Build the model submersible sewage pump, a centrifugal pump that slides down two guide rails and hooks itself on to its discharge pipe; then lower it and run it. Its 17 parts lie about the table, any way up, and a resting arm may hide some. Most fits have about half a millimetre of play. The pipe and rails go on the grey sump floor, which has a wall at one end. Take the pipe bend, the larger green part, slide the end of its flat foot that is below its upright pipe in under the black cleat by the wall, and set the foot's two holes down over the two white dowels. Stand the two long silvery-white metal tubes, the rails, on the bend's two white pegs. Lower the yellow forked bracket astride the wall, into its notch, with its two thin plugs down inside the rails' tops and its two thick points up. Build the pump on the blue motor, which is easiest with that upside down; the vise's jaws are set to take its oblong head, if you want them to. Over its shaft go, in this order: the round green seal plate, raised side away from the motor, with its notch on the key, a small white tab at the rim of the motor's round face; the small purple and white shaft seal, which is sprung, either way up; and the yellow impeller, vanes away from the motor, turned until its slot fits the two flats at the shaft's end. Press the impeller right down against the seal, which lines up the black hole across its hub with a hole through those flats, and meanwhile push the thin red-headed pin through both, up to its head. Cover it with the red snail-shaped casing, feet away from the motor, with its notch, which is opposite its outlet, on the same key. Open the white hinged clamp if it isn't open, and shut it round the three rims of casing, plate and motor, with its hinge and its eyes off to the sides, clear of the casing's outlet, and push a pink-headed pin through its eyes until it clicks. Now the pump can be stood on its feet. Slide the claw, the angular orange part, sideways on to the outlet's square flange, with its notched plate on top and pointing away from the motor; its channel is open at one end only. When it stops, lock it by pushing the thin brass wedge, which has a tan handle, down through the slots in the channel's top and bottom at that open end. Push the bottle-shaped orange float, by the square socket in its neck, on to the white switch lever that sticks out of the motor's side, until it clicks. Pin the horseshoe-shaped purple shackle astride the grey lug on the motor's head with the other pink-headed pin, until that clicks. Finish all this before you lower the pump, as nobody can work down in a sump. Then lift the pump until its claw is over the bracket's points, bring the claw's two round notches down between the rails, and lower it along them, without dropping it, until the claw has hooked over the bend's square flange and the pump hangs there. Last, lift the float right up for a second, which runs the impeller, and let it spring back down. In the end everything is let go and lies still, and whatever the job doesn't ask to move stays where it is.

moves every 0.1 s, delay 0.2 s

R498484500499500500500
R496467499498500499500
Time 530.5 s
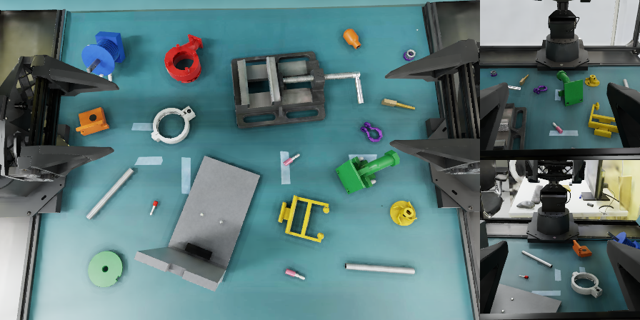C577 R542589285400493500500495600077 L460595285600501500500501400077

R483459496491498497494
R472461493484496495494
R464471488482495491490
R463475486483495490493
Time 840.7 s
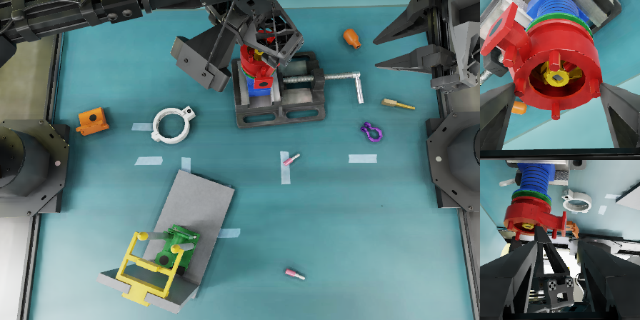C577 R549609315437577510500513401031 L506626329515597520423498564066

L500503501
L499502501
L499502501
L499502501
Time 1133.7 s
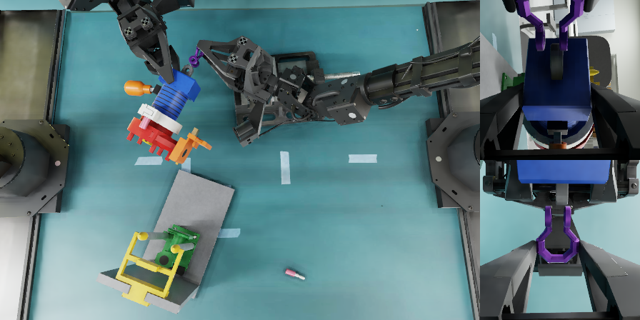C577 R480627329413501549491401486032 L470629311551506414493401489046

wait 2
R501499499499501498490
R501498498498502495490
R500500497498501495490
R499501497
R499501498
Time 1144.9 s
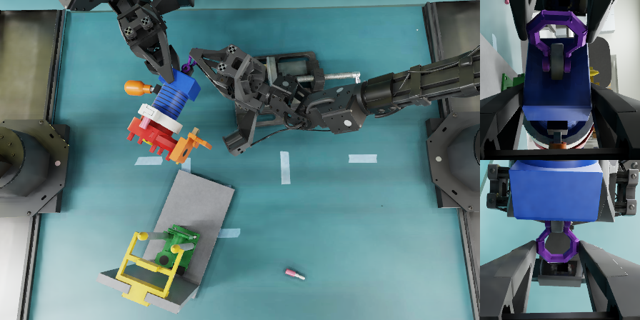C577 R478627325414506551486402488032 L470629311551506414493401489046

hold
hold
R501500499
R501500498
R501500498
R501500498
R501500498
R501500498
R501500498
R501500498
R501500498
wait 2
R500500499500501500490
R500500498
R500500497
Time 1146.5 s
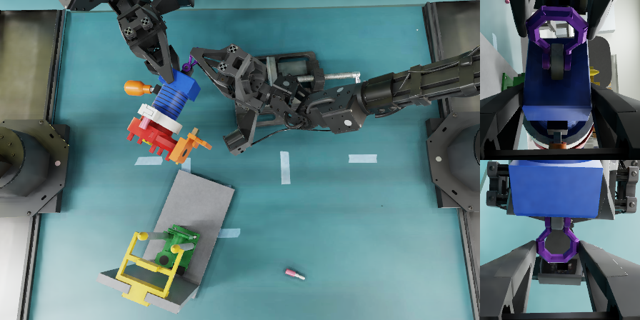C577 R478627325415506552486402488032 L470629311551506414493401489046

R499500496
R499500496
R499500496
R499500496
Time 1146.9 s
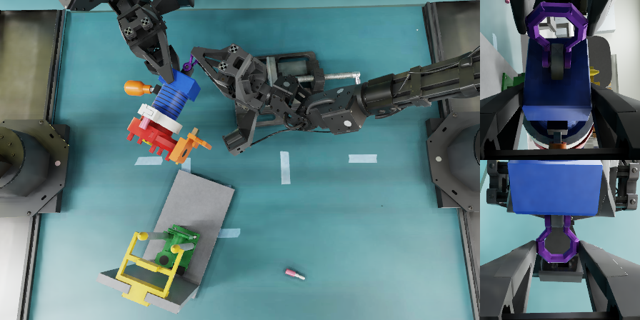C577 R478627326415506553487402489032 L470629311551506414493401489046

R499500496
R499500497
R499500497
R499500497
R499500498
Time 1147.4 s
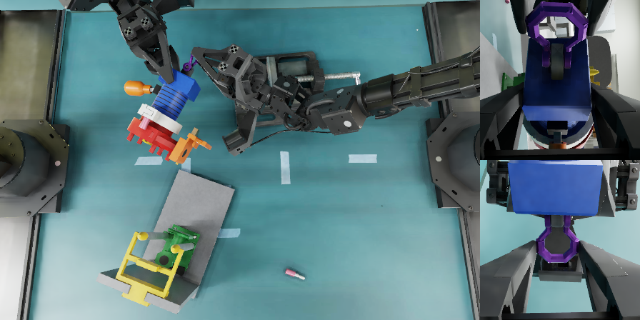C577 R478627325415506553486402488032 L470629311551506414493401489046

R499500498
R499500498
R499500498
R499500498
hold
hold
hold
hold
R499500499
R499500498
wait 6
R499500501500500500523
R499500501500500501523
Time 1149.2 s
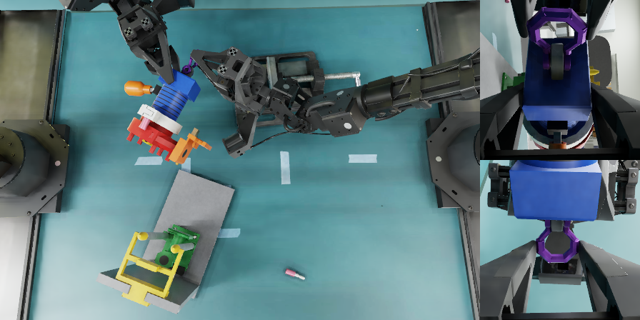C577 R478627324415506552486402488032 L470629311551506414493401489046

R500500502500500500516
R502502505
R502503505
R502503505
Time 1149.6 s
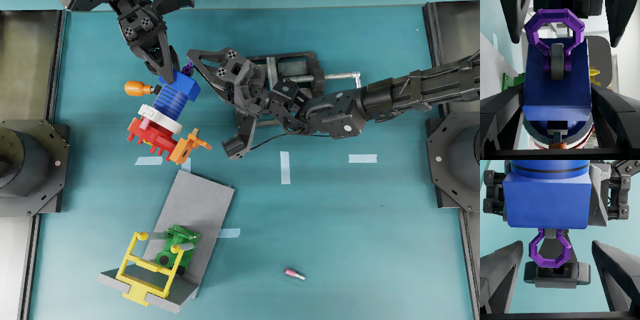C577 R477627323414505551487402487054 L470629311551506414493401488046

R502503504
R502502504
R501502503
R501502502
hold
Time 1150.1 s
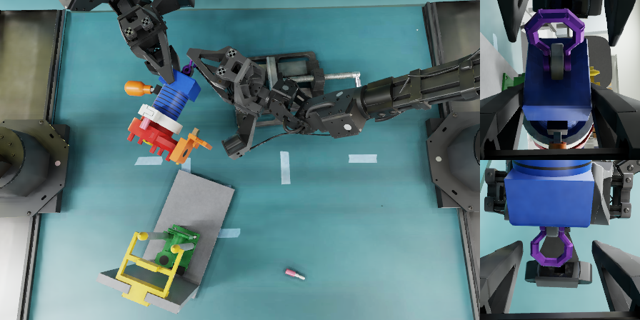C577 R477627324414505552487402488054 L470629311551506414493401488046

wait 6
R506500496
R513500493
R522495486
R527488481
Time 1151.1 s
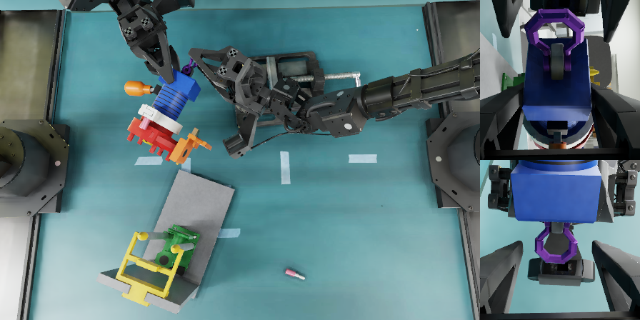C577 R478627324415506552486402488054 L470629311551506414493401489046

R529479472496497501500
R530474468492495500500
R524476468486492500500
R518484469482490500500
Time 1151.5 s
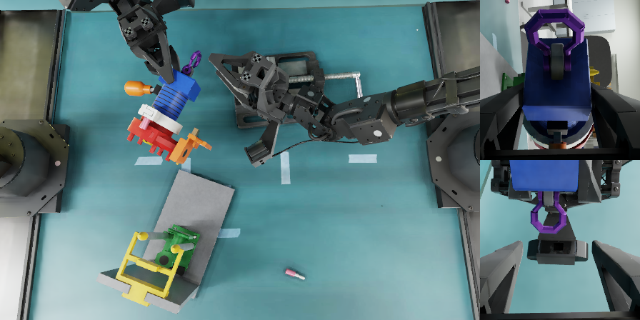C577 R488624319414507551486401491054 L470629311551506414493401489046

R512490471480489499500
R509493471480488498500
R508495470480488497500
R508495471480489496500
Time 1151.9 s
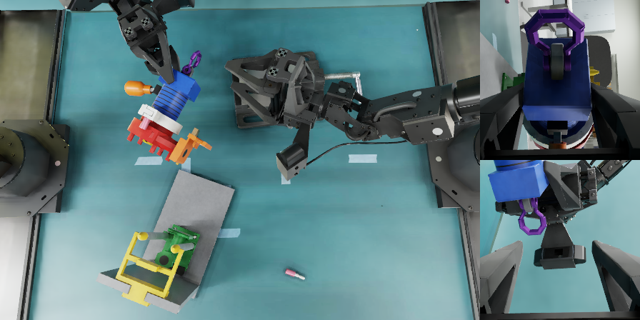C577 R494617309409517539487402512054 L470629311551506414493401489046

R508494472480490495495
R508495471480491494495
R509494472480492492500
R507492471481492492500
